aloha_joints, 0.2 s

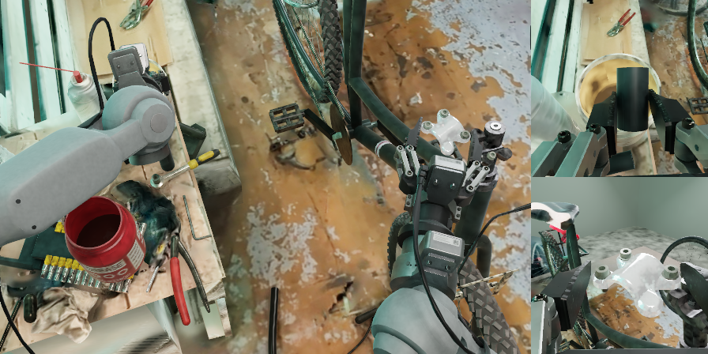R joints -19 52 -9 120 67 -34 67, 641 -189 389, 99 -13 -11, -13 -99 4, 74. L joints 144 54 -101 -71 -134 10 -55, 783 321 205, 68 30 -67, 42 -91 2, 25. Camera 181 -13 1063, 45 8 -89, 17 -99 0
[2.511, 0.938, -1.756, -1.232, -2.345, 0.176, -0.957, 0.25, -0.331, 0.907, -0.156, 2.100, 1.174, -0.590, 1.174, 0.73]

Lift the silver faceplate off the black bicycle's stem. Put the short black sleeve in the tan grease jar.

[2.520, 0.944, -1.747, -1.182, -2.323, 0.196, -0.910, 0.10, -0.282, 0.831, -0.223, 2.120, 1.227, -0.540, 1.156, 0.50]
